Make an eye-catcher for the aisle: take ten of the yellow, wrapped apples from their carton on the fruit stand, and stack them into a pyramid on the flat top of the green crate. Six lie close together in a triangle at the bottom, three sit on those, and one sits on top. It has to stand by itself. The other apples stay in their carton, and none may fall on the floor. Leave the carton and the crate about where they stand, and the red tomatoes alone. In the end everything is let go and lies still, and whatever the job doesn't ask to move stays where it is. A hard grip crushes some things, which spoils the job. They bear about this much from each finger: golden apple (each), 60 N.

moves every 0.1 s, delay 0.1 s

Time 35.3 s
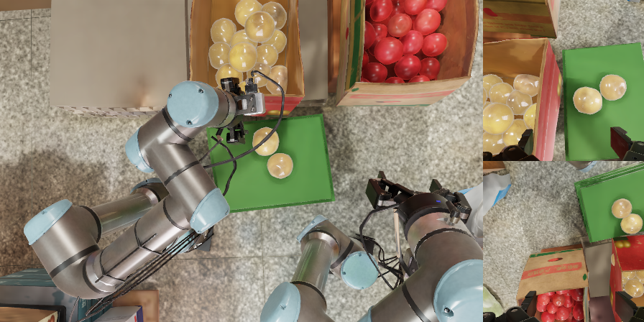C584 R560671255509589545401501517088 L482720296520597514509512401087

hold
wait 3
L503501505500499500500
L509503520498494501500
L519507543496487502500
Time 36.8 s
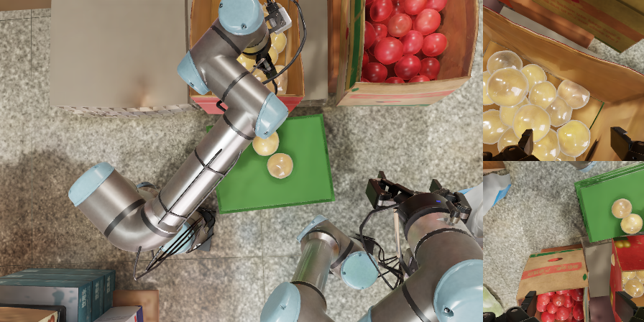C584 R560671255509589545401501517088 L494735341506600507553502415087

L494569598493472505500
L489570593493473505500
L488560576494478504500
L490544552496485503500
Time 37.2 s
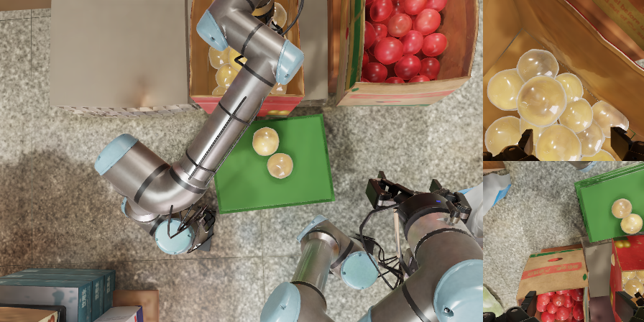C584 R560671255509589545401501517088 L493750364502600502570500429087

L493527531497491502500
L497516517499495501500
L499508508
L500505504
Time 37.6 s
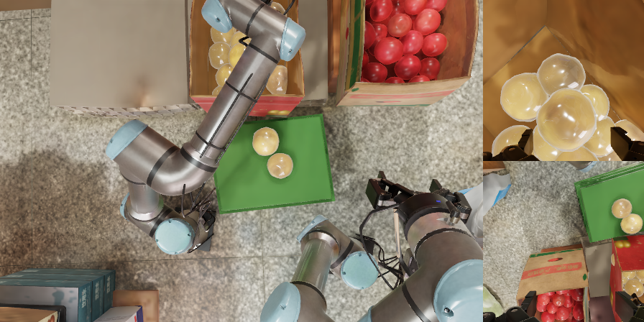C584 R560671255509589545401501517088 L491756371500600500576500435087

L500503503
L500502502
hold
hold
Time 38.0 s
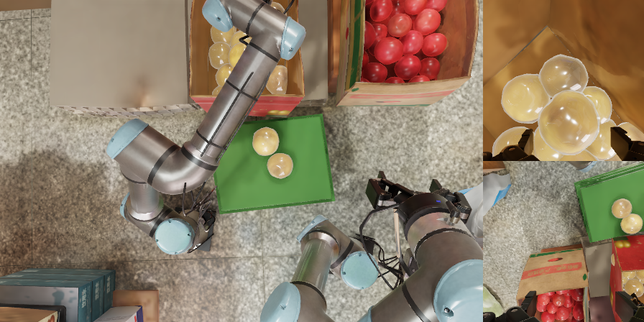C584 R560671255509589545401501517088 L491757372500600500576500435087

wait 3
L498503496
L496507493
L496513493
L496516494
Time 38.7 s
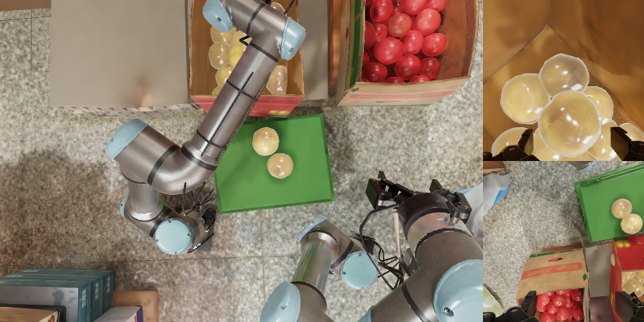C584 R560671255509589545401501517088 L491759371500600500576500435087

L498519496
L499521498
L499522498
L499523499
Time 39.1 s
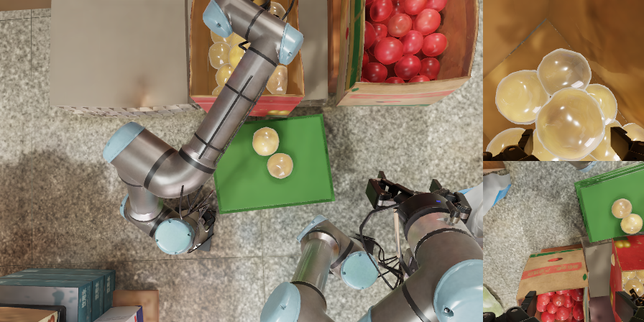C584 R560671255509589545401501517088 L490764371500600500576500435087

L499523499
L500523499
L500519499
L500516499
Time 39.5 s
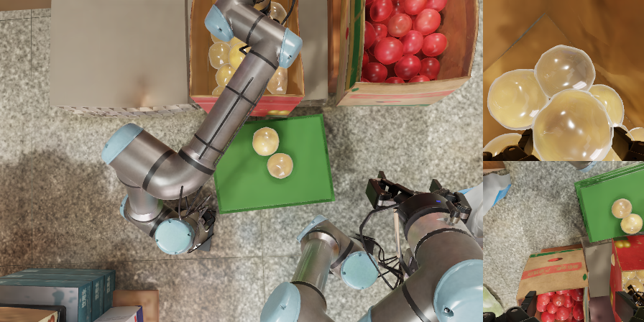C584 R560671255509589545401501517088 L490770371500600500576500435087

L500514499
L499510499
L499506499
L499503499500501500460
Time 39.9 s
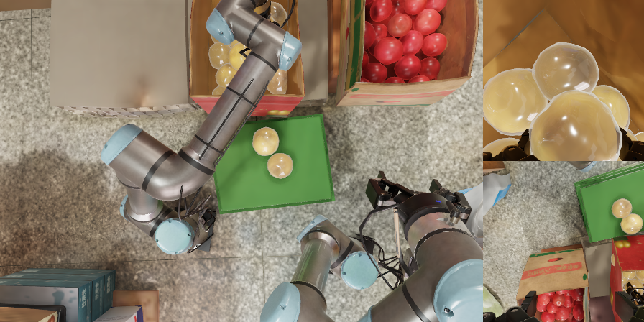C584 R560671255509589545401501517088 L490773371500600500576500435087

L500500499500501500460
L500499499500500500460
hold
L500499499500500500460
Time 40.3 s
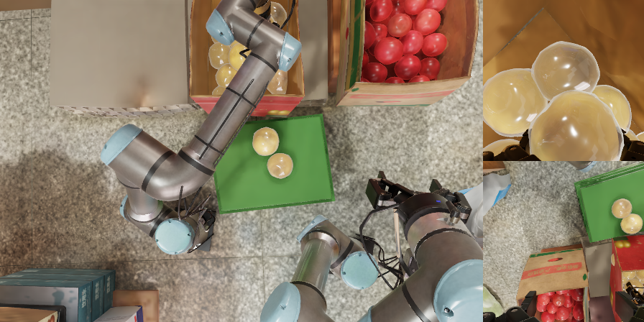C584 R560671255509589545401501517088 L490773371500600500576500435085

L500499499500500500460
L500493499500500500460
L500487499
L500482500
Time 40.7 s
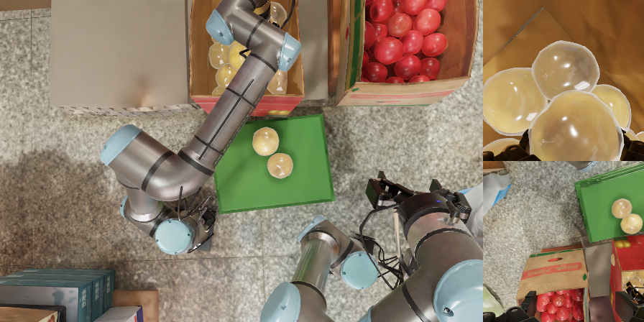C584 R560671255509589545401501517088 L490773370500600500576500435085

L501477501
L501475501
L501475501
L501476501
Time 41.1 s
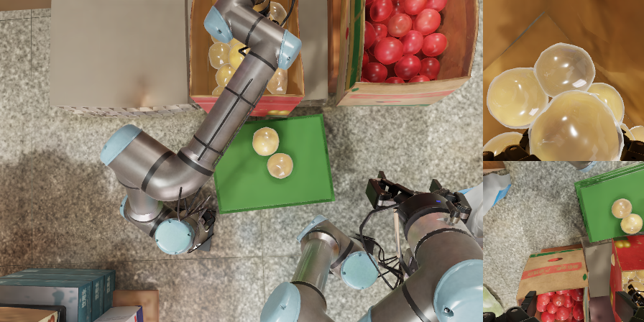C584 R560671255509589545401501517088 L490767370500600500576500435085

L501477501
L501482501
L501488501
L501494501
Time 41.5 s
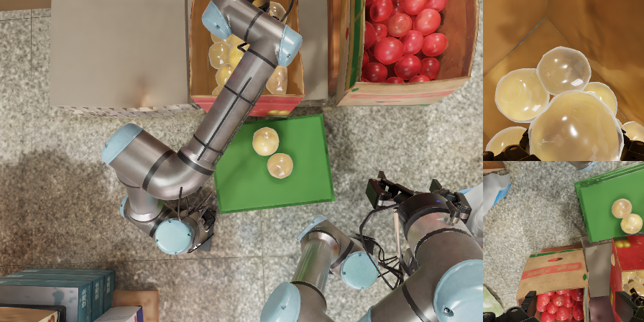C584 R560671255509589545401501517088 L490762370500600500576500435085

L501498501
L501500502
L501501502
hold
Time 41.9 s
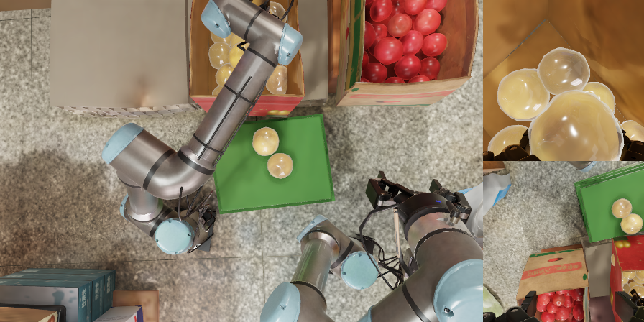C584 R560671255509589545401501517088 L490761370500600500576500435085

hold
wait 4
L502494495501501499490
L508479481503503498490
L514456460506506495490
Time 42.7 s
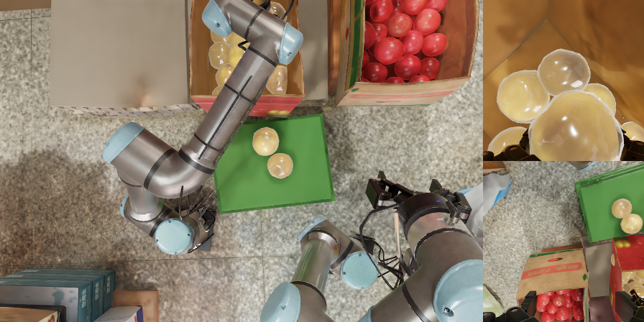C584 R560671255509589545401501517088 L490761370500600500576500434085

L521430435510510492490
L522411411514513489490
L517426423512511490490
L513420409513513488490
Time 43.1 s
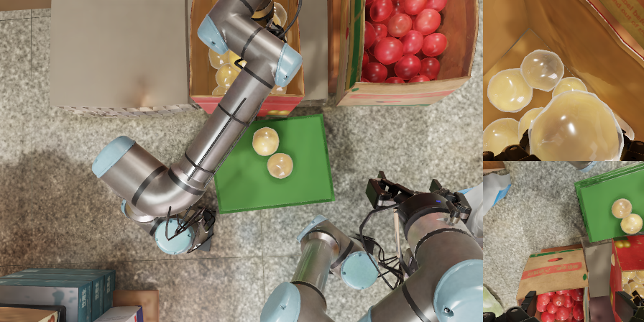C584 R560671255509589545401501517088 L495744355507599509570501429085

L506420398514514486490
L503436416511511489490
L496435406512513487490
L489440404513513486490
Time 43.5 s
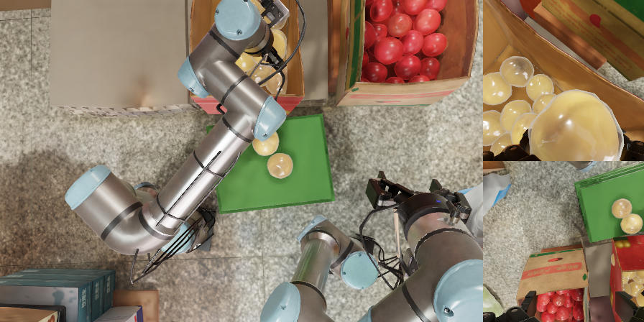C584 R560671255509589545401501517088 L497727333518597517562502422085

L484445402513514486490
L481453410512513486490
L482466429509510489490
L486478453506507493490
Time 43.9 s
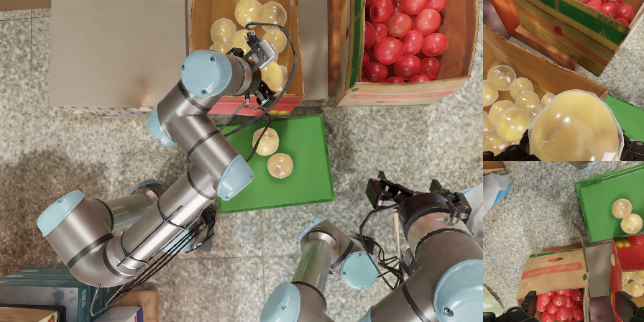C584 R560671255509589545401501517088 L494715311531592524554504416085

L491488472503504496490
L495494486502502498490
L497497493
L499498497
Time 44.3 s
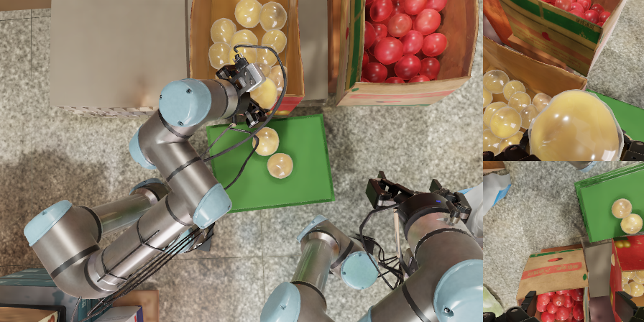C584 R560671255509589545401501517088 L492712305535590526551505414085

L499499498
hold
hold
hold
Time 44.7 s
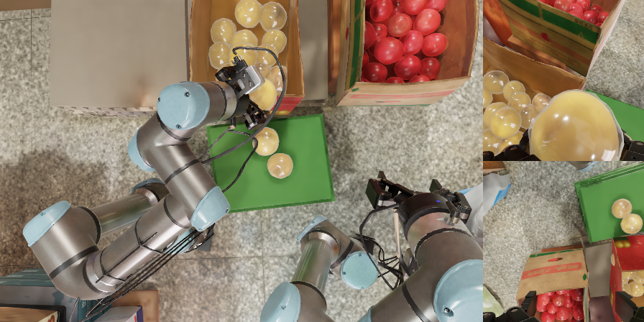C584 R560671255509589545401501517088 L491712304535590526551505414085

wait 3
L502509496498501501490
L504532482495503505490
L506566462491506510490
L504602440487509516490
L502590446489508515490
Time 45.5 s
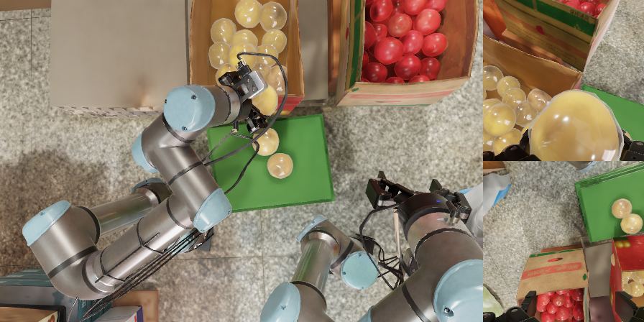C584 R560671255509589545401501517088 L492721299531593521548503412085

L495611433487510519490
L485622426487511522490
L485599440489509518490
L476605437490509520490
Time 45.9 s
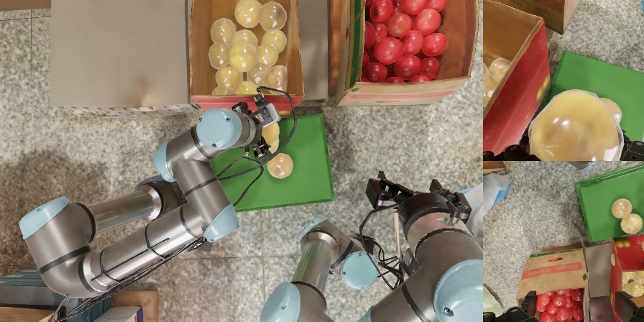C584 R560671255509589545401501517088 L491748283517598509540501409085

L472596442491508519490
L473581451493507516490
L479558464495505512490
L486536478497503507490
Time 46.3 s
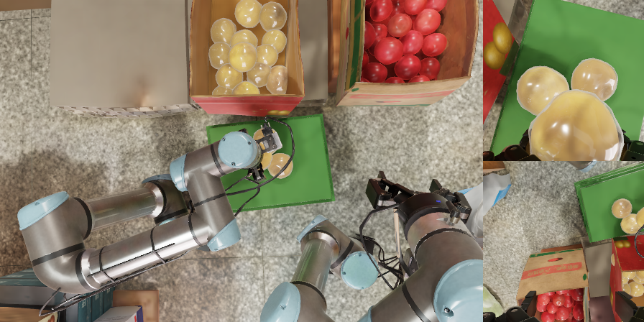C584 R560671255509589545401501517088 L485769270503600501535500406085

L492519488498502504490
L495510494
L497505497
L498502498
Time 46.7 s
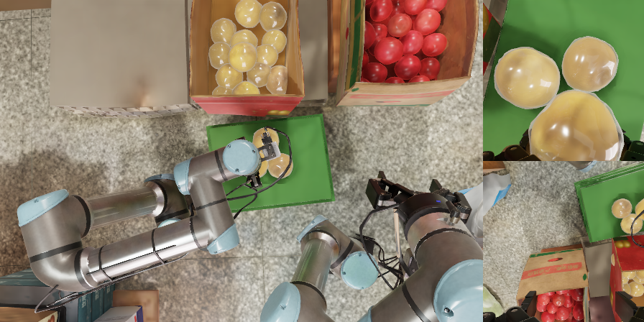C584 R560671255509589545401501517088 L483774268500600500533500406085

hold
hold
hold
hold
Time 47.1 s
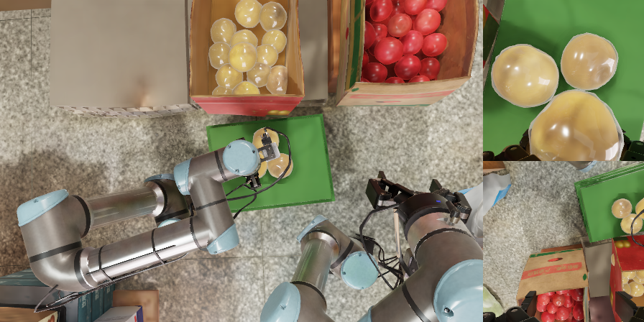C584 R560671255509589545401501517088 L483774267500600500533500406085

hold
L501505501
L501511501
L501517501
L501520500
L500520500
L500518500
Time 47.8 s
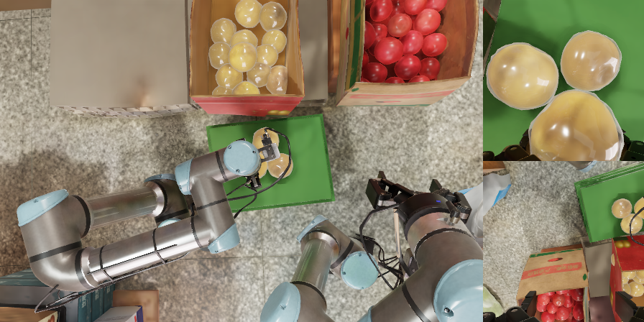C584 R560671255509589545401501517088 L483778267500600500533500406085

L502513502
L505509503
L505506503
L504504503
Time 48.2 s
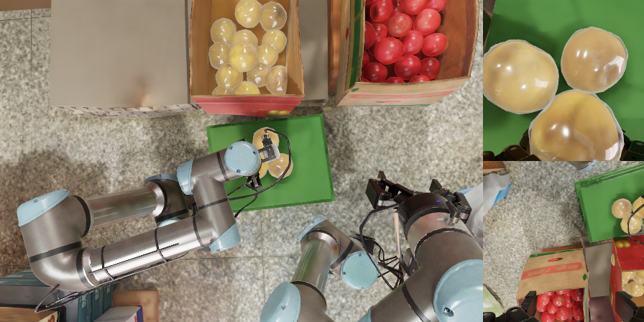C584 R560671255509589545401501517088 L484781267500600500533500406085

L502503502500500500514
L501502501
L501502501
hold
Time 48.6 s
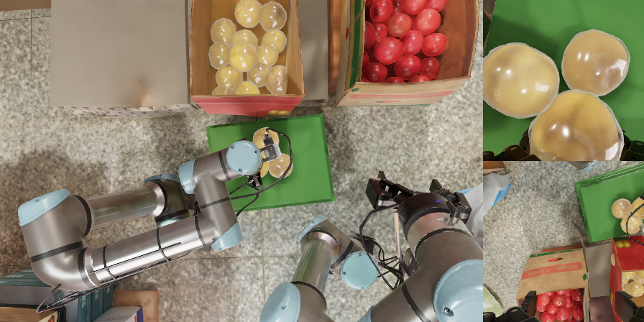C584 R560671255509589545401501517088 L484781268500600500533500405085

L500497500
L500492500
L500486500
L500480500
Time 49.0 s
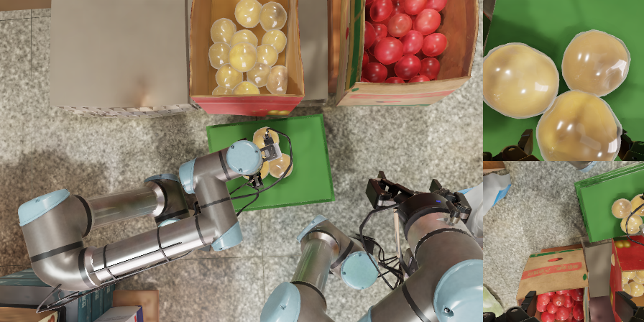C584 R560671255509589545401501517088 L484780268500600500533500405087

L500477500
L500481500
L500480500
L500479500
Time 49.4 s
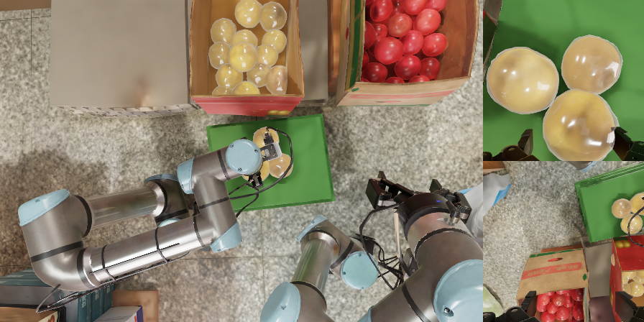C584 R560671255509589545401501517088 L484776268500600500533500405087

L500477500
L500475500
L500480500
L500486500
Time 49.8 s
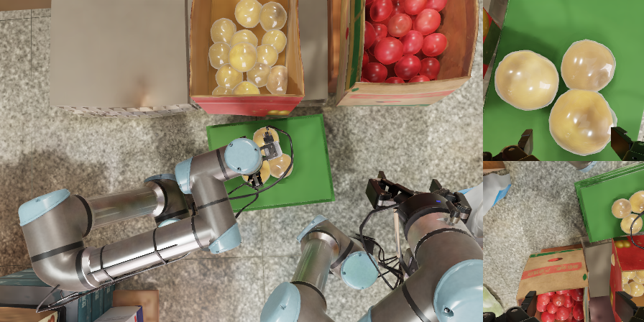C584 R560671255509589545401501517088 L484771268500600500533500405087

L499492500
L499495500
L499498500
hold
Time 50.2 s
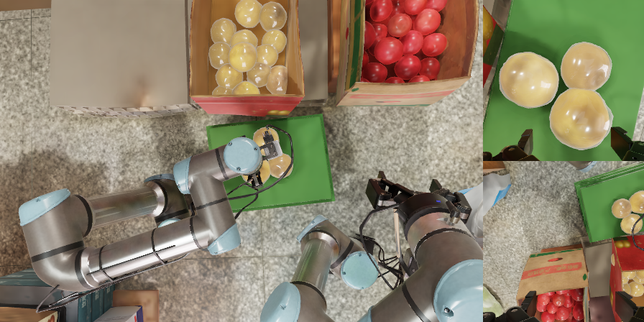C584 R560671255509589545401501517088 L484768268500600500533500406087

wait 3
L504501495500495500500
L507501490500490500500
L510501485500485500500
L509501486500486500500
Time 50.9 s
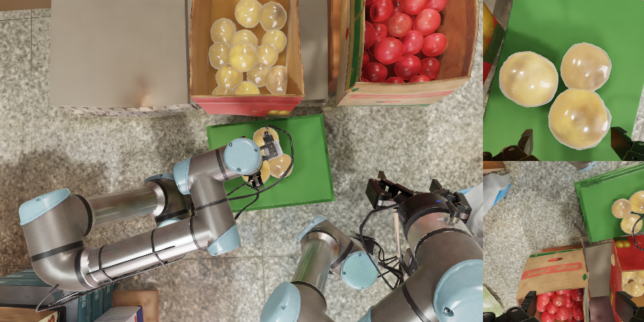C584 R560671255509589545401501517088 L485768267500600500537500407087

L507506490500489500500
L504512494500494500500
L503518497500497500500
L502522498
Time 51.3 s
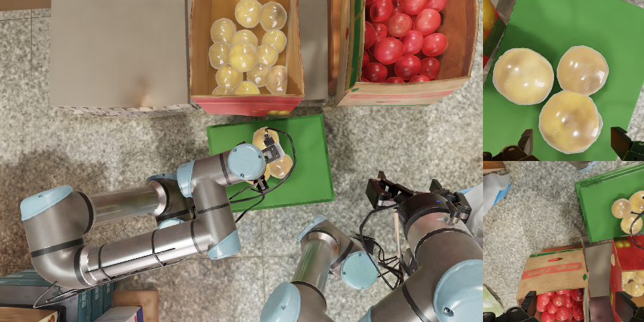C584 R560671255509589545401501517088 L487770264500600500545500411087

L501523499
L501524499
L500524499
L500525499
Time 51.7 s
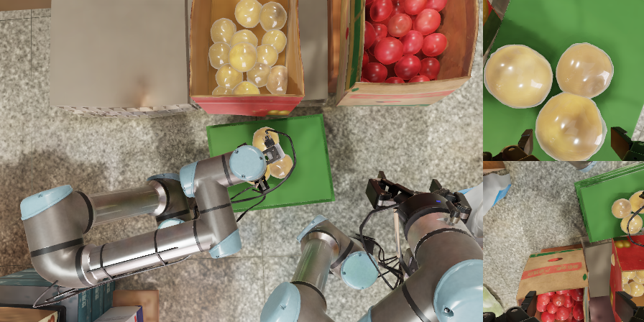C584 R560671255509589545401501517088 L487776264500600500546500411087

L500525500
L500524500
L500522500
L500520500
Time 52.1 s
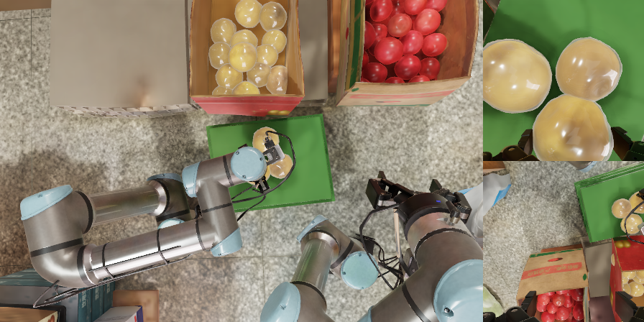C584 R560671255509589545401501517088 L487781264500600500546500411087

L500514500
L500510500
L500506500500500500460
L500503500500500500460
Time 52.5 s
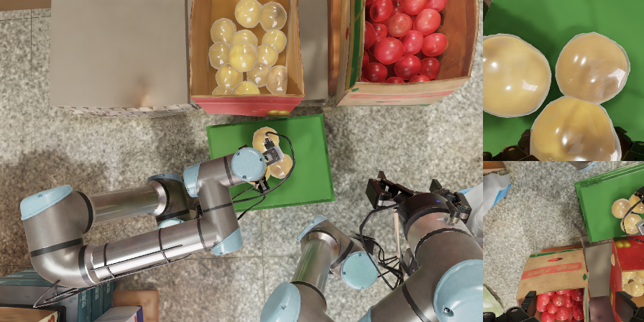C584 R560671255509589545401501517088 L487784264500600500546500411087

L500502500500500500460
L500501500
L500500500500500500460
L500500500500500501460
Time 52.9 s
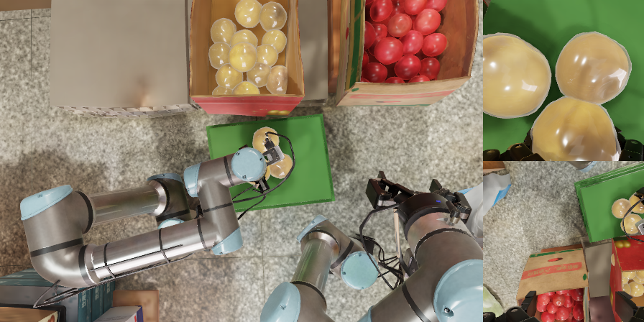C584 R560671255509589545401501517088 L487785264500600500546500411079

L499499505500500501460
L498497511
L497496517
L497498515
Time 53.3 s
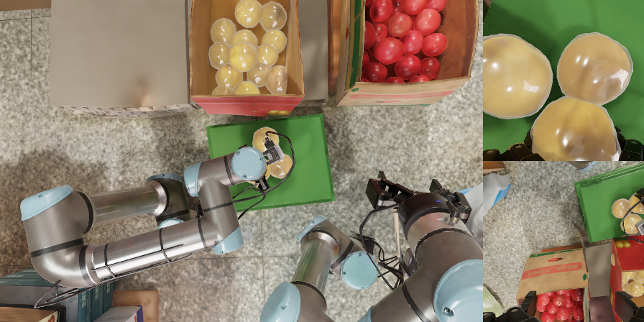C584 R560671255509589545401501517088 L487785266500600500546500411079

L498499511
L499500507
L500500504
L501500502500500499514
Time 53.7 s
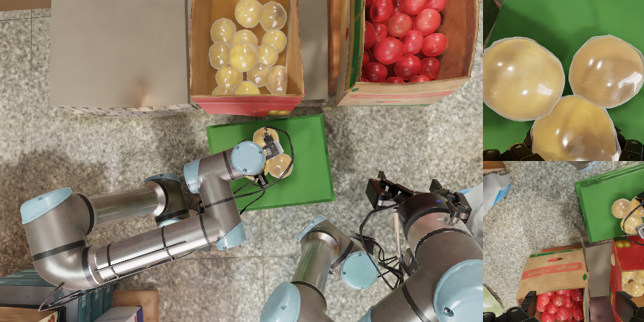C584 R560671255509589545401501517088 L486785268499600500546500411079

L501500501500500499508
L501500500500500499508
L500500500500500500508
L500496500500500500508
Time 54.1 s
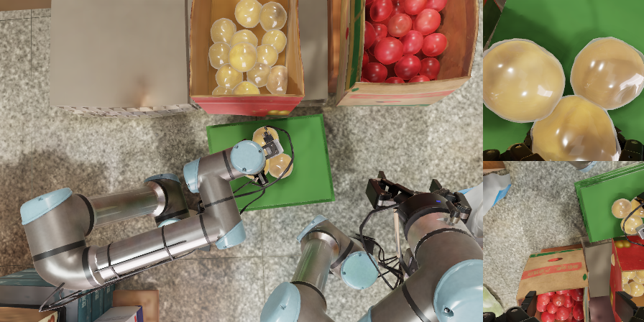C584 R560671255509589545401501517088 L486785268500600500546500411087

L500491500
L500486500
L500480500
L500477500
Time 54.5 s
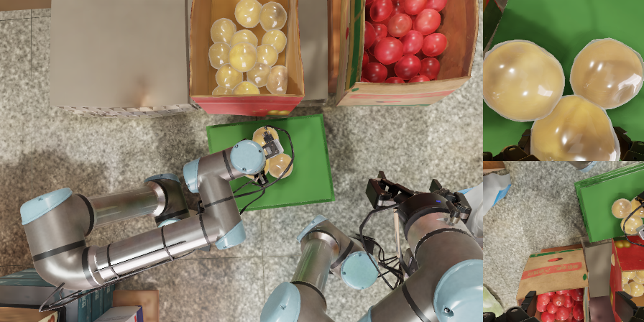C584 R560671255509589545401501517088 L486783268500600500546500411087

L500475500
L500474499
L499474499
L499474499
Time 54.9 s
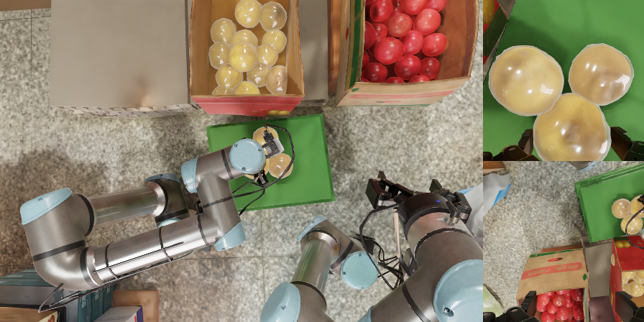C584 R560671255509589545401501517088 L486777268500600500546500411087

L500478500
L500484500
L500490500
L500494500
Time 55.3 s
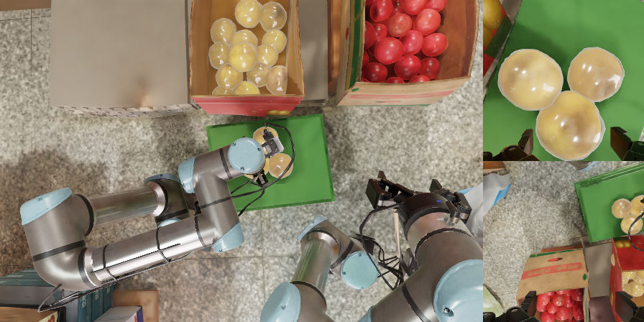C584 R560671255509589545401501517088 L486772268500600500546500411087

L500497500
hold
hold
hold
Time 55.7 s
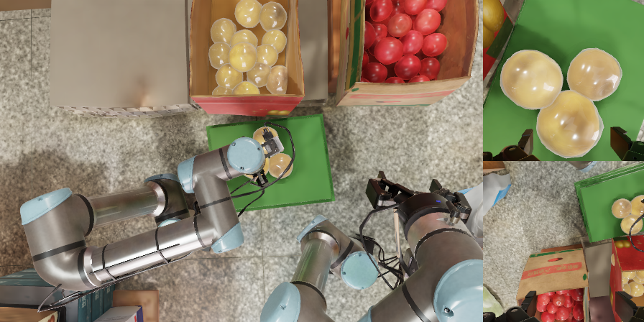C584 R560671255509589545401501517088 L486771268500600500546500411087

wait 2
L502495503501501499500
L508480512502503496500
L516456526504507493500
L523428543506511488500
L526402559509515485500
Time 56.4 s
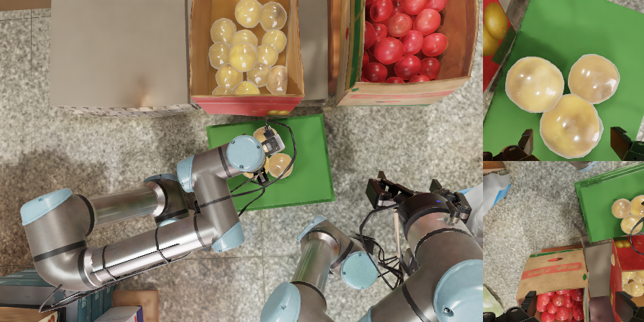C584 R560671255509589545401501517088 L489765272504600501543500409087

L524381573513518483500
L517403560511515486500
L511394565514516486500
L503389568517516487500
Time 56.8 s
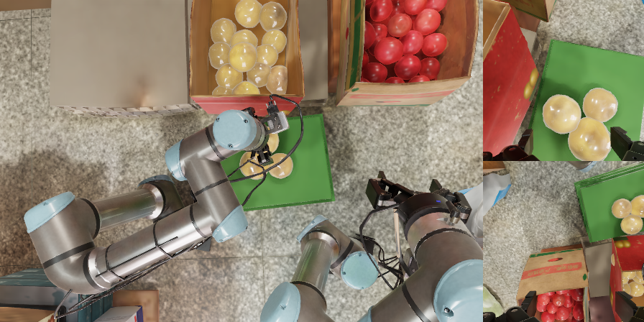C584 R560671255509589545401501517088 L494740287517598509530503405087

L500412554514513490500
L495406557516513491500
L489410555517512492500
L486415551517512493500
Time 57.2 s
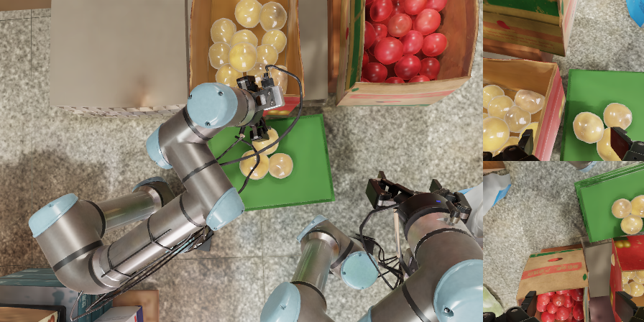C584 R560671255509589545401501517088 L495717301528594519520513403087

L486430542514509495500
L489452528510506497500
L493471517506504498500
L496485509503502499500
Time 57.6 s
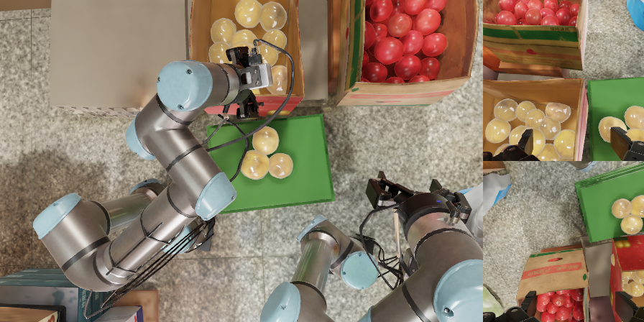C584 R560671255509589545401501517088 L492701311533590527513523404087

L498493504
L499497502
hold
hold
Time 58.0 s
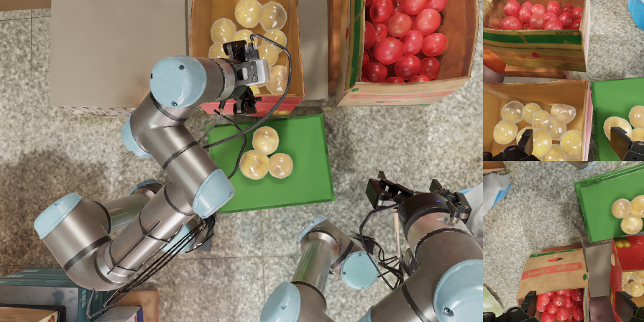C584 R560671255509589545401501517088 L491700312534590527513525404087

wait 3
L501517513499499501500
L499560546497498505500
L488618584494496509500
L488611578494496508500
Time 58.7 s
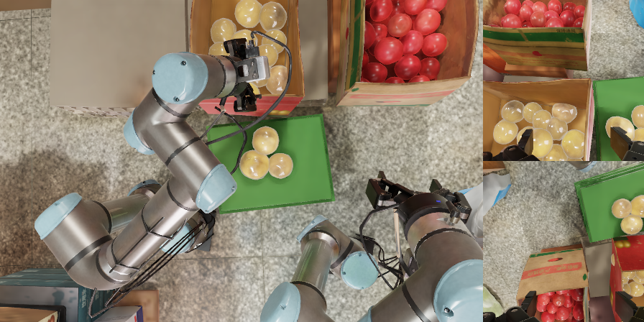C584 R560671255509589545401501517088 L492707318532591527513523404087

L487589561495497506500
L469618569493496507500
L473591551494497505500
L456621560492496506500
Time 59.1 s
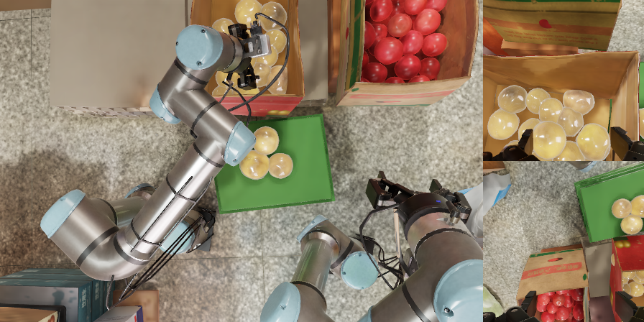C584 R560671255509589545401501517088 L487733336525594523515519403087

L464594545494497505500
L462590539494497504500
L472562525496498503500
L481541515497498502500
